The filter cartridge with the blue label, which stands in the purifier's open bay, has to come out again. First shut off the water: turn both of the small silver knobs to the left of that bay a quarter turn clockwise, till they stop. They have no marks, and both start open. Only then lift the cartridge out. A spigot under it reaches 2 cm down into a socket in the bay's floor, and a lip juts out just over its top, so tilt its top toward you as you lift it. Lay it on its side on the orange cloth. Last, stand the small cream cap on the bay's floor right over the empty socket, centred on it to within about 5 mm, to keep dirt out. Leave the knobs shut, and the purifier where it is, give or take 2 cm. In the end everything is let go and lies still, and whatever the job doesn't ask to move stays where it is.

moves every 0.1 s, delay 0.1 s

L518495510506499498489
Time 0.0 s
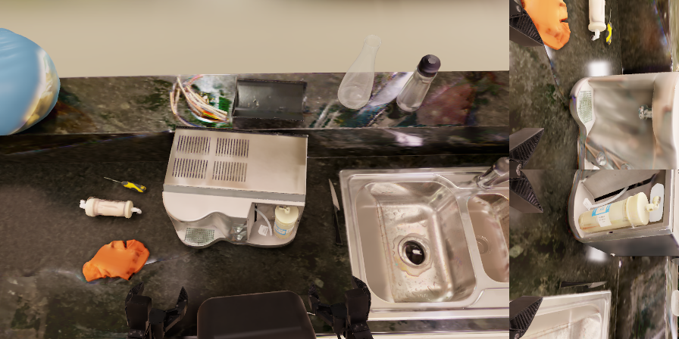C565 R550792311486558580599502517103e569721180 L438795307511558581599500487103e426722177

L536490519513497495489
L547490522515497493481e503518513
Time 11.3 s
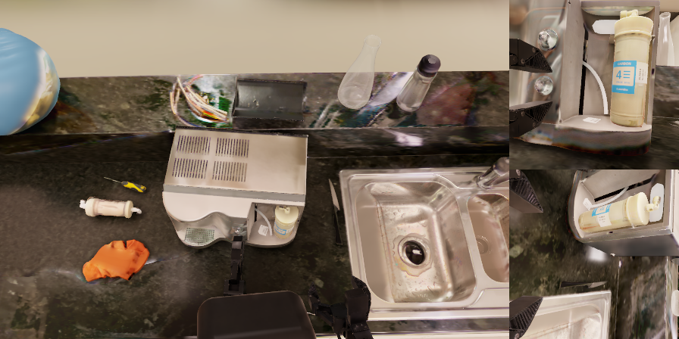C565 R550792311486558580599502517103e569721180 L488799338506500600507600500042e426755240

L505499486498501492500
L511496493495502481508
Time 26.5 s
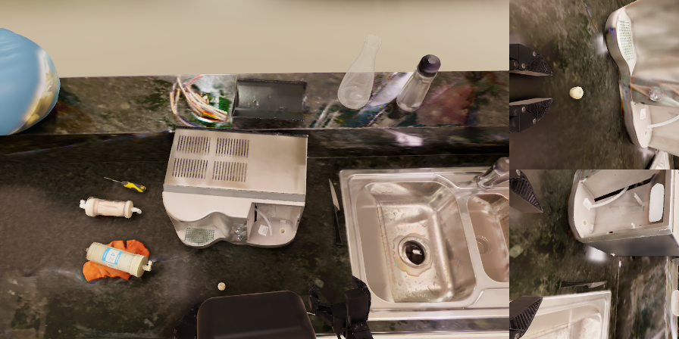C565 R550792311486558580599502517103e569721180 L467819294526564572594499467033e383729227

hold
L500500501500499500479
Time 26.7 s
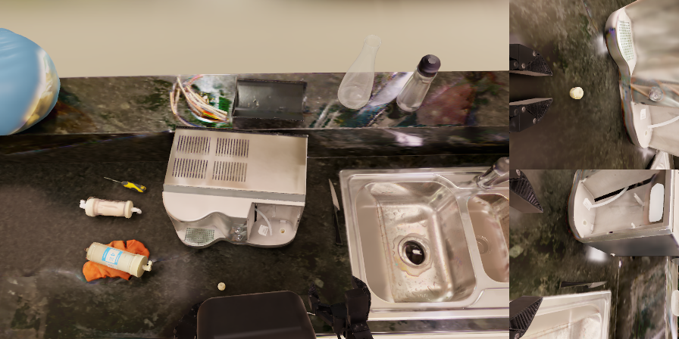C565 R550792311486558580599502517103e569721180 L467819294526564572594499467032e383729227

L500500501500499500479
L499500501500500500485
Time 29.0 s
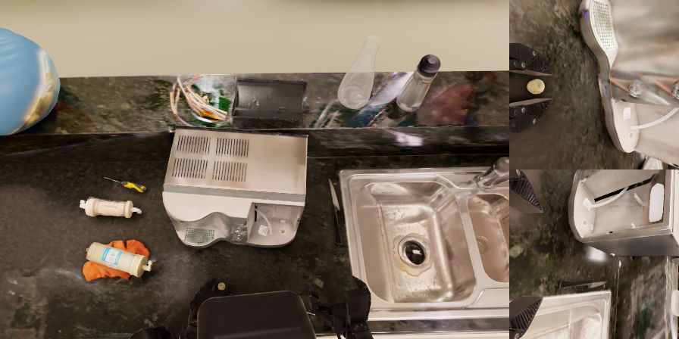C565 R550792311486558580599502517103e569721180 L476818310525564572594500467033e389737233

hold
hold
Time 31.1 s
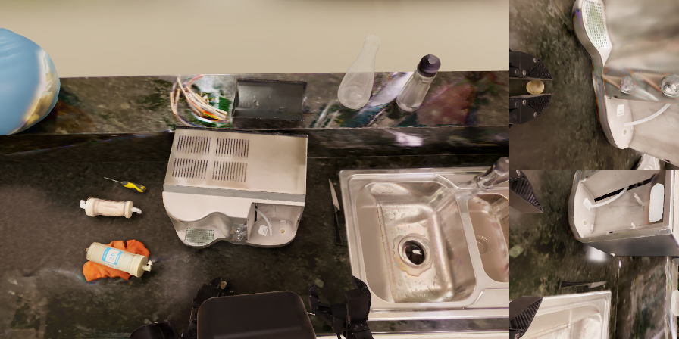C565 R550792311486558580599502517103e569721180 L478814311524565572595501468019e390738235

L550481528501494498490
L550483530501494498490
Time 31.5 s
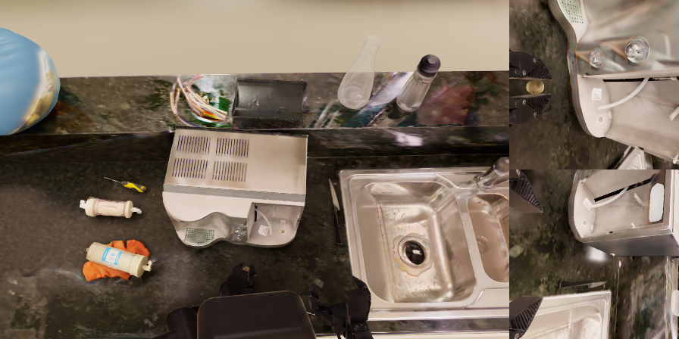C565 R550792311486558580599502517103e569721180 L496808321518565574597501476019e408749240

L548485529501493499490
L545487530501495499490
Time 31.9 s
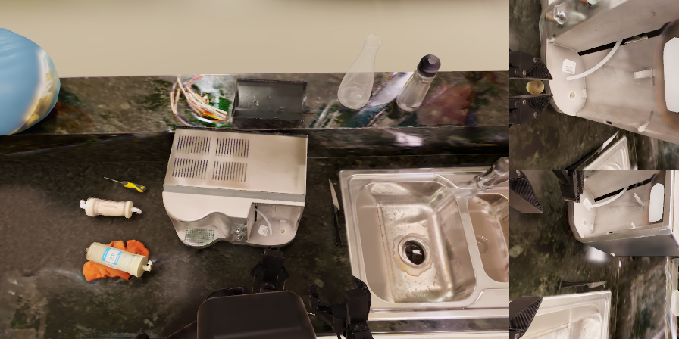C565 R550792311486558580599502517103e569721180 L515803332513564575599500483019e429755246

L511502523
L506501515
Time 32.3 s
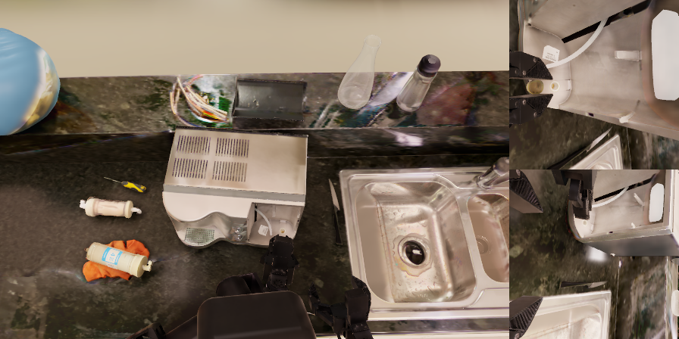C565 R550792311486558580599502517103e569721180 L519804340512564576599500484019e436755251

Le498499506
hold
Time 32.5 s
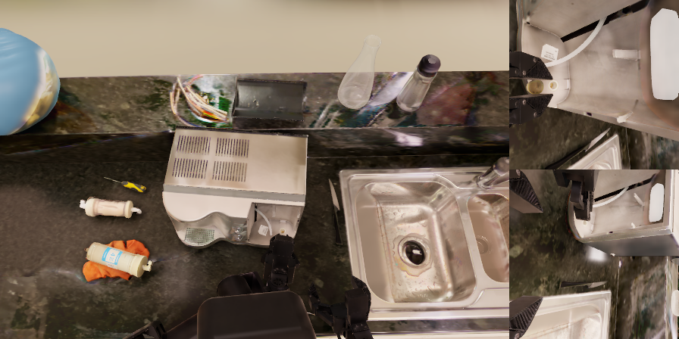C565 R550792311486558580599502517103e569721180 L520804340513564576599499484019e436755252

hold
hold
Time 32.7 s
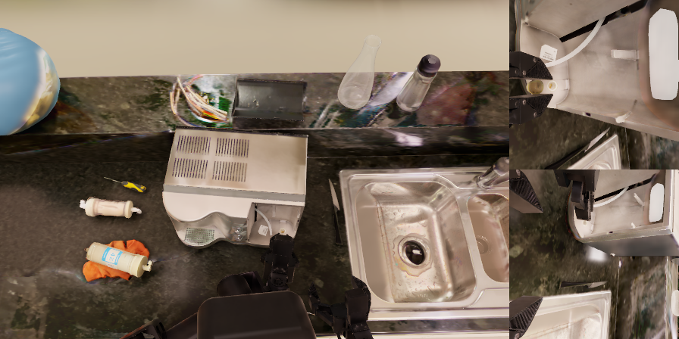C565 R550792311486558580599502517103e569721180 L519804340513564576599500484019e436755253

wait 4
L501502509
L502504517
L503503523
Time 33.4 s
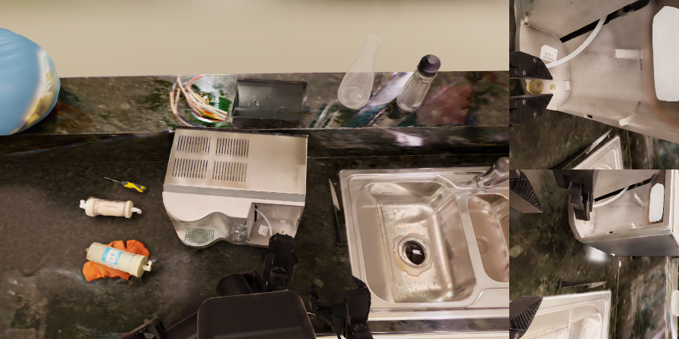C565 R550792311486558580599502517103e569721180 L519805342512564576599500484019e436754254

L503503524
L503503518e504495519
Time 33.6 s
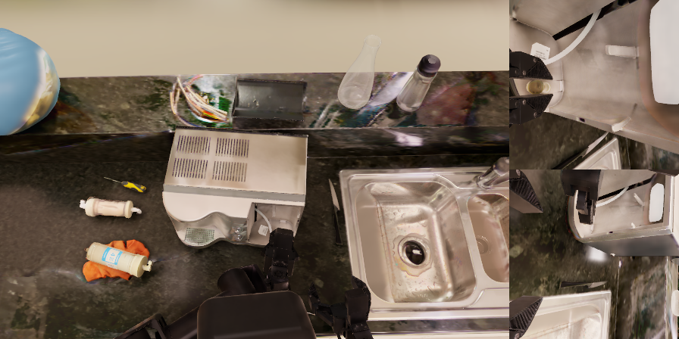C565 R550792311486558580599502517103e569721180 L520806346512564576599500484019e438754256

L503502513e501495517
L501500508
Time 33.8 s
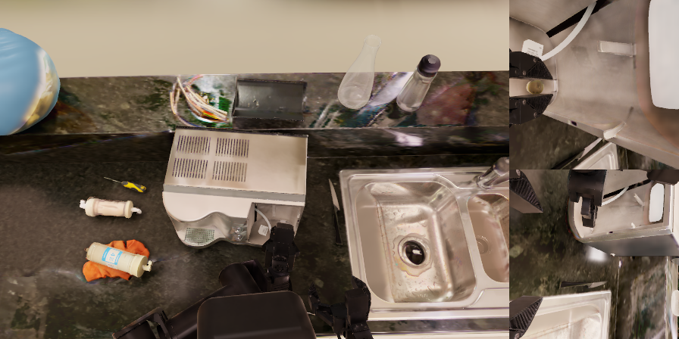C565 R550792311486558580599502517103e569721180 L520807349512564576599499485019e438753259

L500499503
hold
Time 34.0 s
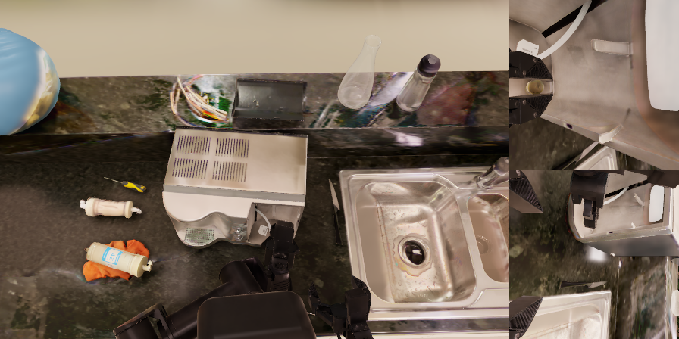C565 R550792311486558580599502517103e569721180 L520807351512564576599500485019e438753261

hold
L502499500
L502499500
hold
L502502500
L502504501
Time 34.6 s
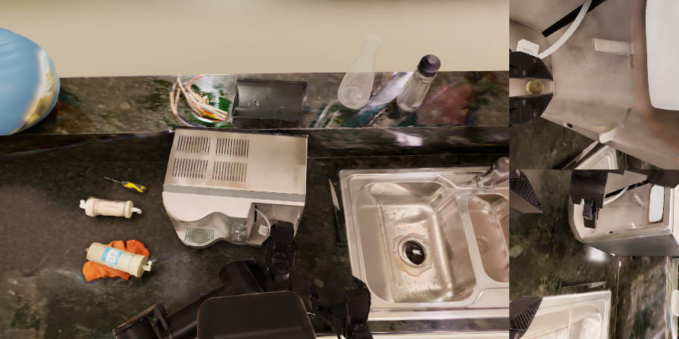C565 R550792311486558580599502517103e569721180 L520807350512564576599500484019e438753261

L500504500
hold
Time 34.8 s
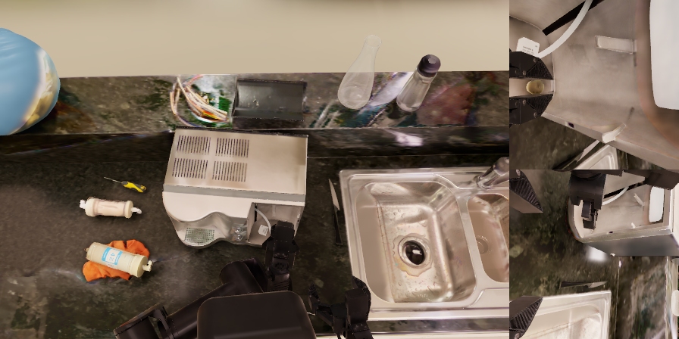C565 R550792311486558580599502517103e569721180 L521808350512564576599500484019e439753261

hold
hold
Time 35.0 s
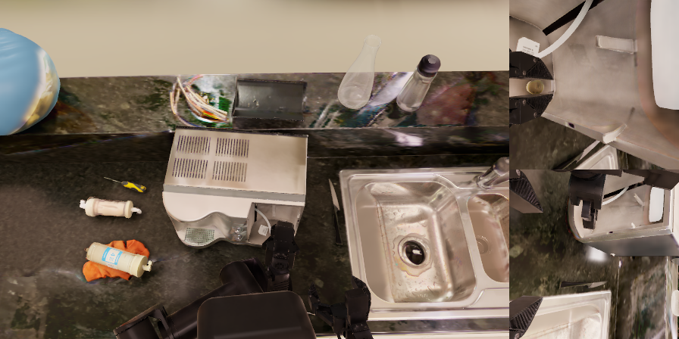C565 R550792311486558580599502517103e569721180 L521808350512564576599500484019e439753261

L500500500500499500514
L500500500500499500513
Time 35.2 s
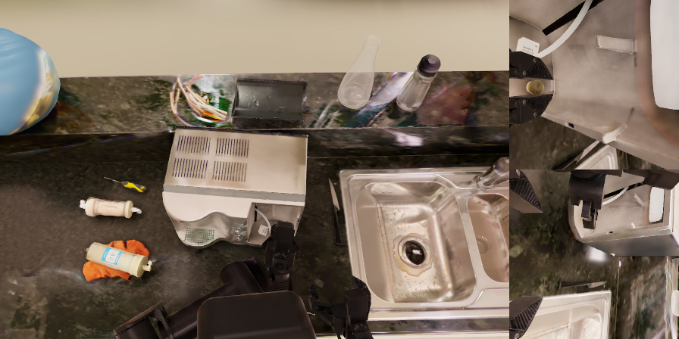C565 R550792311486558580599502517103e569721180 L521808351512564576599500484020e439753261

L500500500500500500510
hold
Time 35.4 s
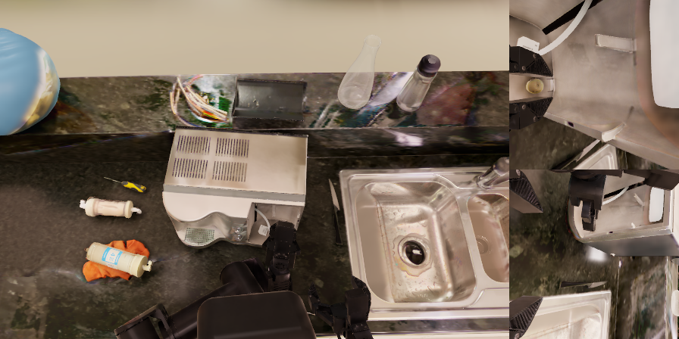C565 R550792311486558580599502517103e569721180 L521808351512564576599500484029e439753261

hold
hold
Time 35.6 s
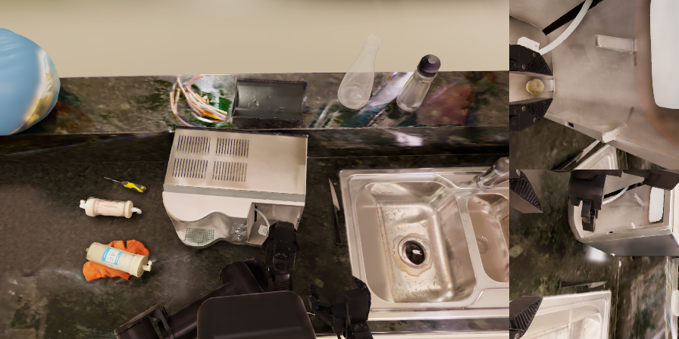C565 R550792311486558580599502517103e569721180 L521808351512564576599500484031e439753261

hold
L499495494
L498490488
L498486482
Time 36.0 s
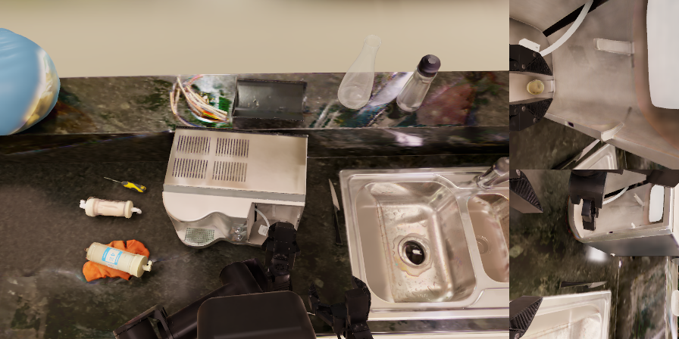C565 R550792311486558580599502517103e569721180 L520807349512564576599500485031e438753260

L498485478
L498481472499500500513e486501494
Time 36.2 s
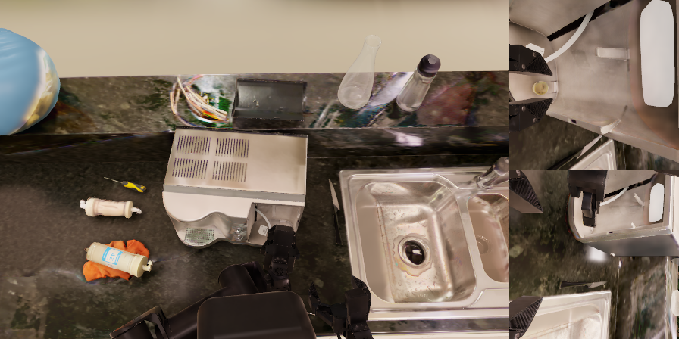C565 R550792311486558580599502517103e569721180 L520803346512564576599500485031e436753259

L497478467499500500513e485501492
L498475464500501500532
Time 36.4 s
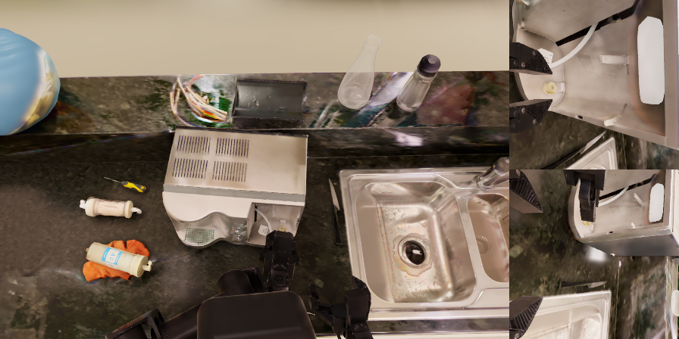C565 R550792311486558580599502517103e569721180 L518799340511564576599500486038e433753257

L497476461500501500526
L499484469499501499526
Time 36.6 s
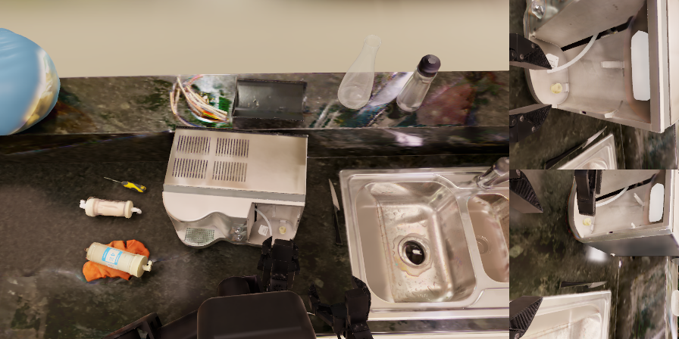C565 R550792311486558580599502517103e569721180 L517794333511564576599501486055e431754254

L499491479499501499514
L499496490500501500508e500502489
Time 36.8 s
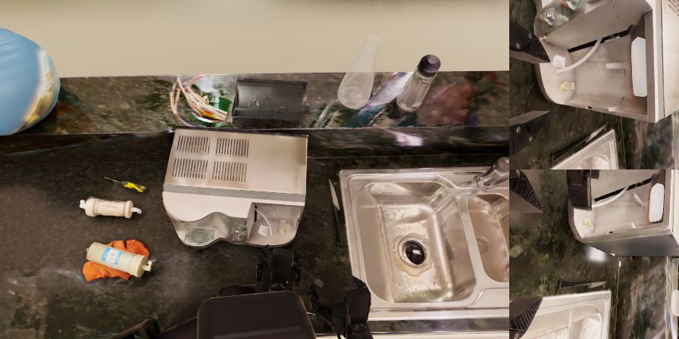C565 R550792311486558580599502517103e569721180 L517791328512564576599500485070e429754252

L500499495e502502492
L500500498
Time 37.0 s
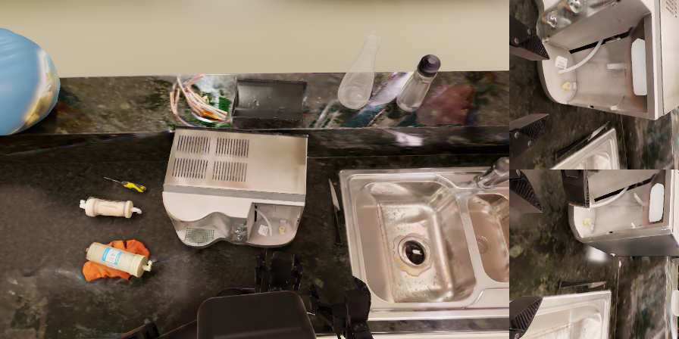C565 R550792311486558580599502517103e569721180 L517790326512564576599500484075e429754250

hold
hold
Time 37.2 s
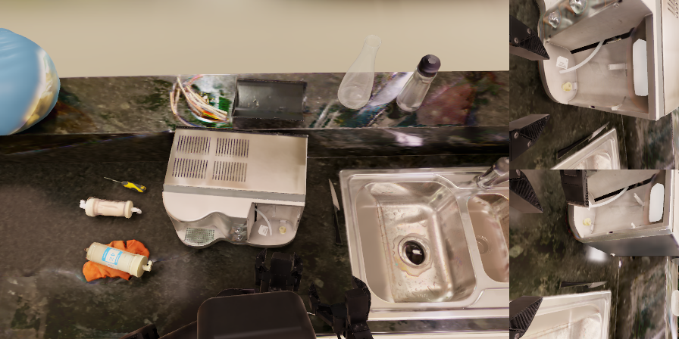C565 R550792311486558580599502517103e569721180 L517790326512564576599500484075e429754249

hold
hold
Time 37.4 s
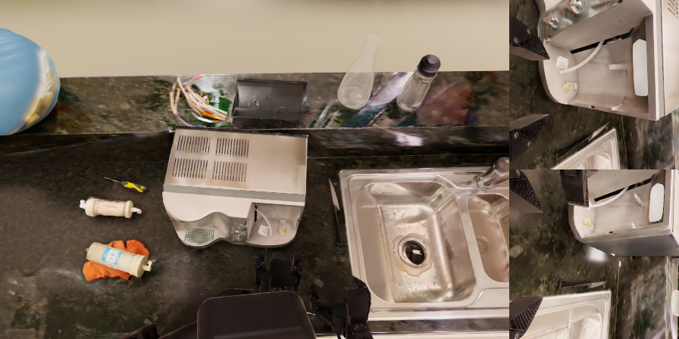C565 R550792311486558580599502517103e569721180 L517790326512564576599500484075e429754249

hold
hold
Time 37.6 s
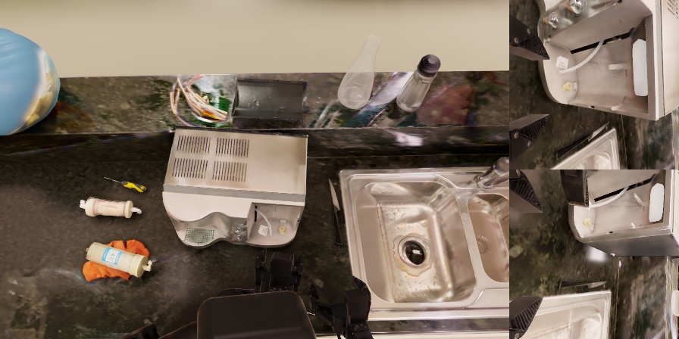C565 R550792311486558580599502517103e569721180 L517790326512564576599500484075e429754249

hold
hold
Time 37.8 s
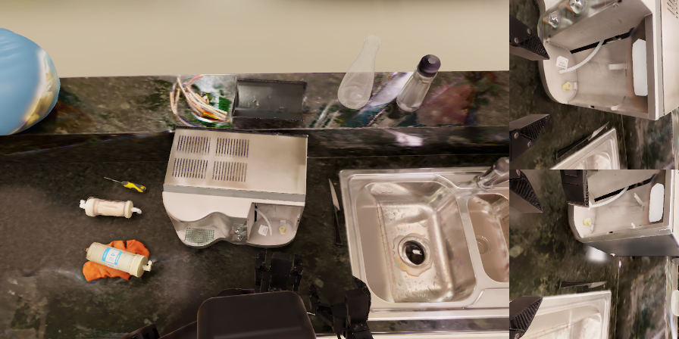C565 R550792311486558580599502517103e569721180 L517790326512564576599500484075e429754249

hold
hold
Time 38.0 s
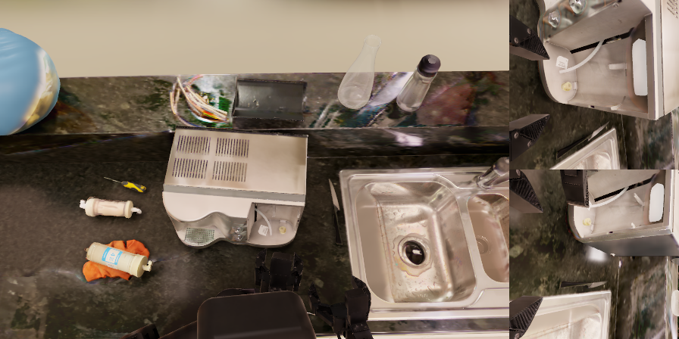C565 R550792311486558580599502517103e569721180 L517790326512564576599500484075e429754249

hold
hold
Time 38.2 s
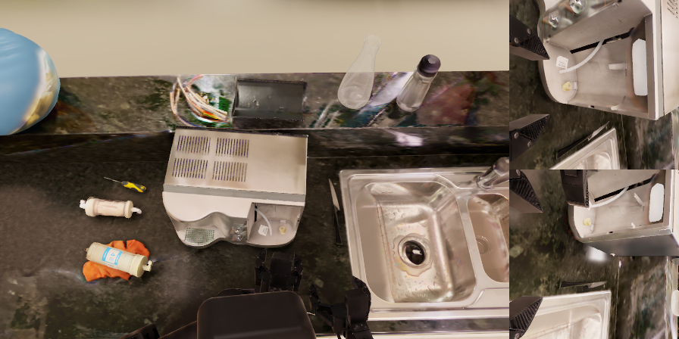C565 R550792311486558580599502517103e569721180 L517790326512564576599500484075e429754249

done
